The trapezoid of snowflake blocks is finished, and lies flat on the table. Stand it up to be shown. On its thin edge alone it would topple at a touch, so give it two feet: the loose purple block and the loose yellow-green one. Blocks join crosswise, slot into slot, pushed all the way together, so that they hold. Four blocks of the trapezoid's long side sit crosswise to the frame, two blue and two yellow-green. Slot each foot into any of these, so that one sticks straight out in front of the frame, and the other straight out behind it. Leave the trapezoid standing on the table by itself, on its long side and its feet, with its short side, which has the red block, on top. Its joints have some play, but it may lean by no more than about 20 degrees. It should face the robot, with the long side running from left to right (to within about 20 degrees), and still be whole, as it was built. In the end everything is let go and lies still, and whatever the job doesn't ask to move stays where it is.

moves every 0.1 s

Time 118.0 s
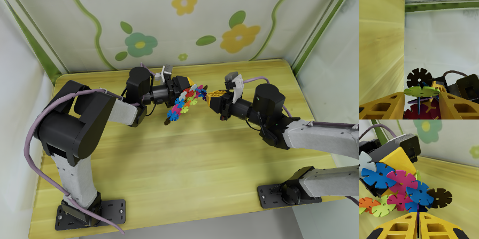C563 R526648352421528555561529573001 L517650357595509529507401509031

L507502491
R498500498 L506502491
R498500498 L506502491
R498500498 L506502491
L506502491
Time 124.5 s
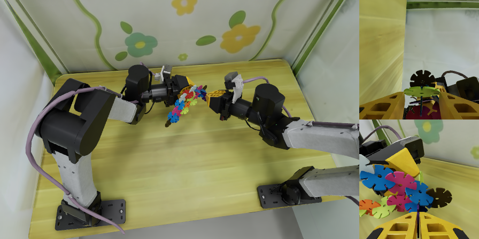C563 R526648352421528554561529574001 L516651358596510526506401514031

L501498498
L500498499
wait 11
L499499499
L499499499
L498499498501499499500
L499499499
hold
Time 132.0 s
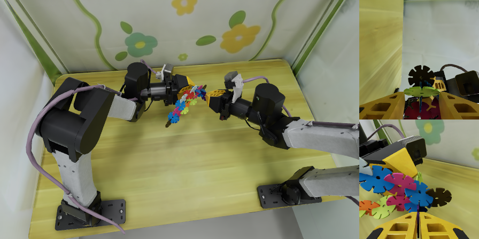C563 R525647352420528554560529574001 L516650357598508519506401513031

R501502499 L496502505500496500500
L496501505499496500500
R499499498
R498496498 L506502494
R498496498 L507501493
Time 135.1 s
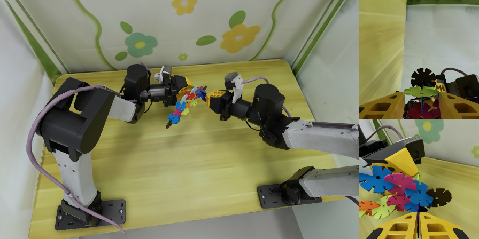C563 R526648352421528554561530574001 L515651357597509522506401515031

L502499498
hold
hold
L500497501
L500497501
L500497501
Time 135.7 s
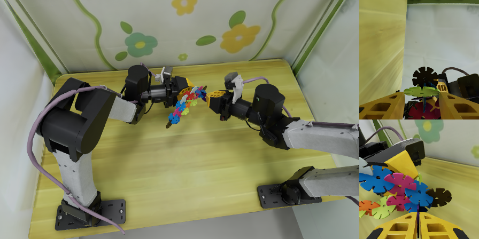C563 R526648352421528554561530574001 L516651357597509522506401515031

L500497501
L500497501
L500497501
L500497501
L500497501
L500497501
L500497501
L500497501
L500497500
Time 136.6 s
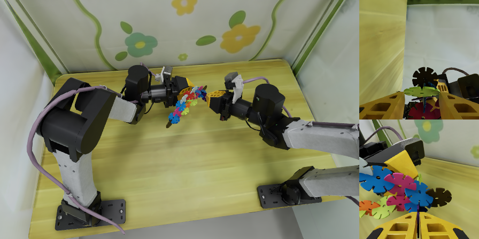C563 R526648352421528554561529574001 L516651357597509523506401514031

L500496500
L501496499501499500500
L501498499500498500500
hold
hold
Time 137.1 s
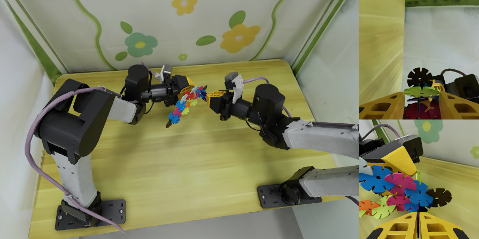C563 R526648352421528554561529574001 L516650357596509525506401513031

hold
hold
hold
hold
hold
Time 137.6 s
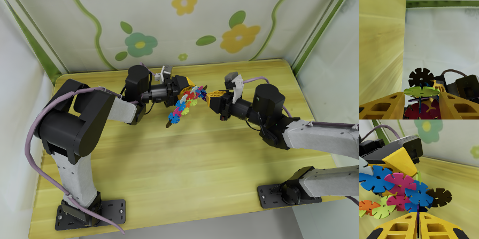C563 R526648352421528554561529574001 L516650357596509526506401513031

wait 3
L500500499500499500500
L500500499500498500500
L500500500501497500500
hold
hold
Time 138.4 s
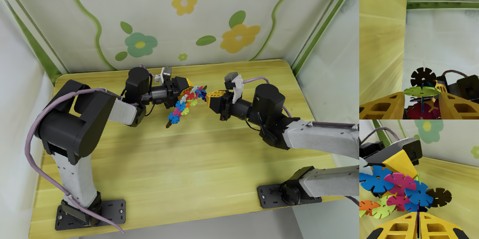C563 R526648352421528554561529574001 L516651357596509527506401514031

hold
hold
hold
hold
hold
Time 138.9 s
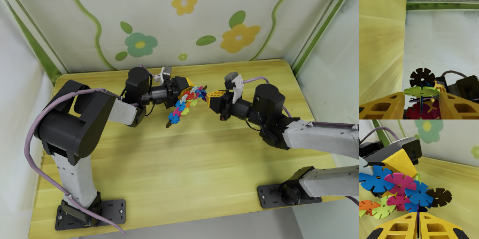C563 R526648352421528554561529574001 L516651357596509528506401513031

hold
hold
L500500500500499500500
L500499500500498501500
hold
L500499499500497501500
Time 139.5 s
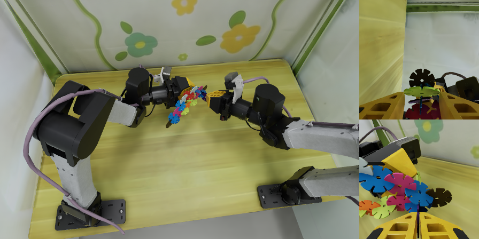C563 R526648352421528554561529574001 L516650357595510530506401513031

hold
hold
hold
hold
hold
L501499499
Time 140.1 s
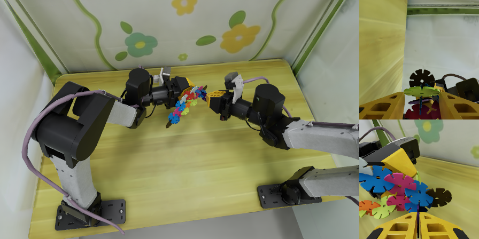C563 R526648352421528554561529574001 L516650357594510532506401514031

L502499498500501500500
L504499496500502500500
L506499495
L507499493500503500500
L507500493500503500500
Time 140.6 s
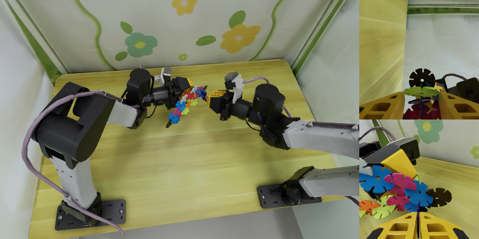C563 R526648352421528554561529574001 L517650357594511532506401514031

L507499493501504500500
L507500494501504500500
L506499494501504499500
L506499494500504499500
L506500493500504499500
L506500493500504499500
L506500494500504500500
L506500494500503500500
L505500495500503499500
L503500497
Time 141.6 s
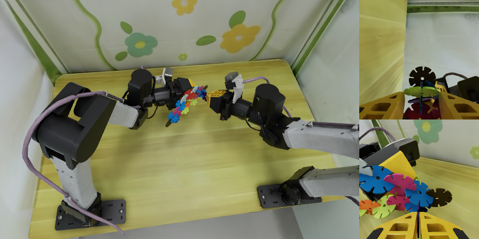C563 R526648352421528555561529574001 L518650356594510531507401513031

L502500497
L502501497
L502501497
L502501497
L502501497
L502502498
L501501498
L501501498
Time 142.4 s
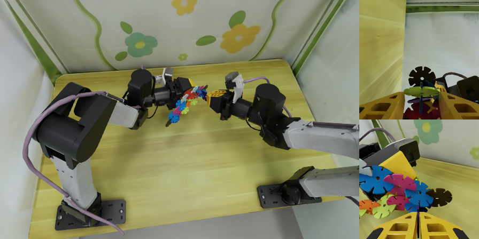C563 R526648352421528555561529574001 L518650356595510531506401513031

L501501498
L503502496
L504502495
L504501496
L503502496
L503502496
L503502496
L503501496
L503501496
L503501496
L503501496
L503501496
L503501496
L503501496
L503501496
L503501496
L500501498
L498501501
L498501500500501501514
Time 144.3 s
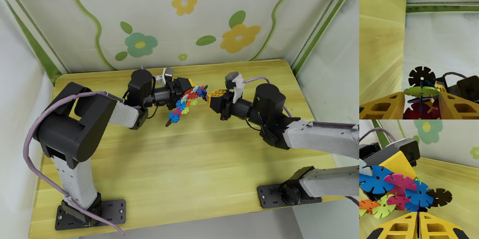C563 R526648352421528554561530574001 L518650355595510530506401513034

L498500500500501501509
L496500504
R501496501 L489501514500494501500
R501496501 L487501519501491501500
R501496502 L487501521501490501500
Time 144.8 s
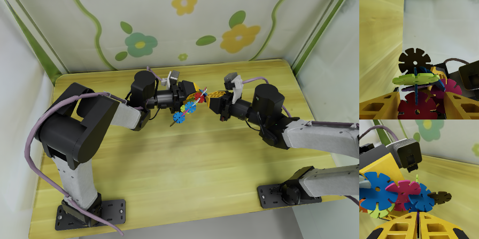C563 R526649352420529553560530574001 L521650350597509521506401513040

R501496502 L487501521500490501500
R501496502 L480500521500491501500
R501496501 L472498521501492501500
R501496501 L463493518501494501500
R501497501 L459488511502496501500
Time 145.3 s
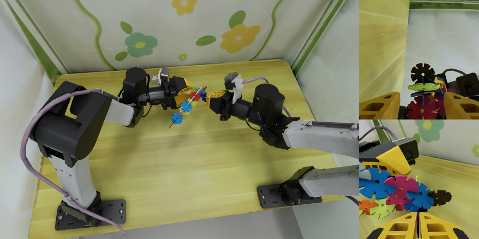C563 R526649352420529553560530574001 L512651357595511528507402517040

R500498501 L465484504503499500500
R500499500501502500500 L465480498505501499500
R500499500501503500500 L463485494503502499500
R500500500501503500500 L464489493
R500502498501506499500 L466489492
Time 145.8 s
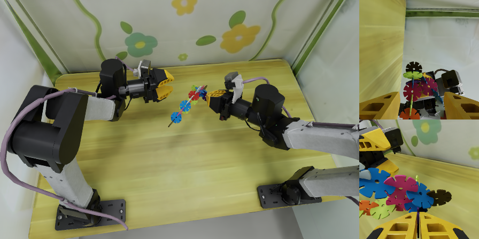C563 R526648352422528556563528573001 L497645359595510530506401514040

R500505496501510498500 L468488490
R501510492501515497500 L478491491
R504517491500519497500 L488494492
R507525489499523496500 L496498492
R509529488499525495500 L497500493
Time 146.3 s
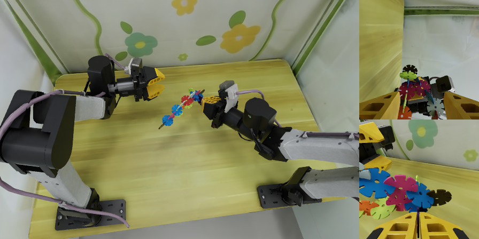C563 R522648347431526568572523565001 L492643358596509528505401513040

R511536487498527494500 L496500494
R513541487498528493500 L496500495
R515541488498529493500 L497499497
R517540488499530493500 L498499499
R518537489500530494500
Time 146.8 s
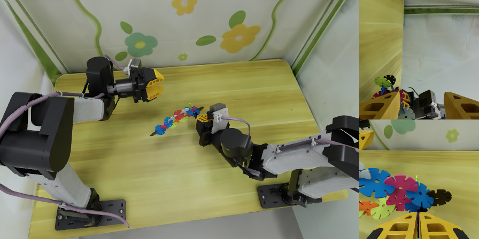C563 R521661338453531583588515544001 L491642357596509528505401512040

R516531491501530495500
R513522496502529498500
R511518497503527499500
R512514500504523501500
R510511501504519502500
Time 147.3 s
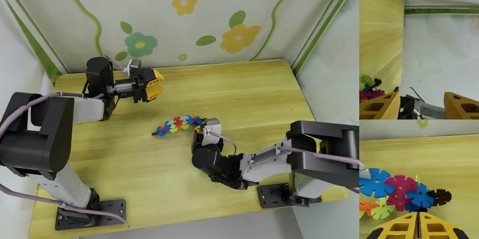C563 R523671334480533592598506519001 L491643357596509528505401513040

R509511502503513500500
R507511502503508499500
R506510501502505498500
R505511500502504496500
R503511500502503496500
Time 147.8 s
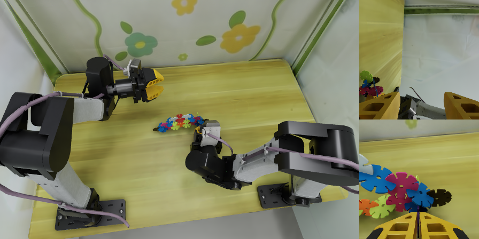C563 R524673335488531594599505511001 L491643357596509528505401513040

R504513500502502495500
R504513499501502494500
R504513499501501493500
R503511499501501494500
R504510499501501495500
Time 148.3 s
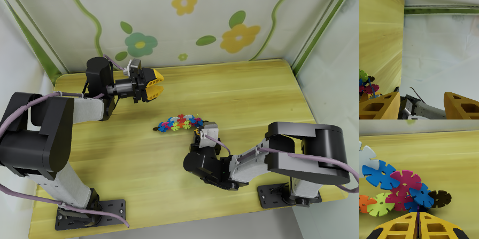C563 R524676335489532594599501511001 L491643357596509528505401513040

R503507499502501496500
R503506499502501496500
R503506499501501496500
R504506500501501496500
R503504500501501497500
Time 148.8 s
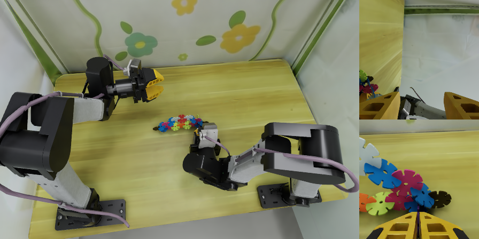C563 R524677335490531595599500510001 L491643357596509528505401513040

R503503500
R502502500
R501502500
hold
hold
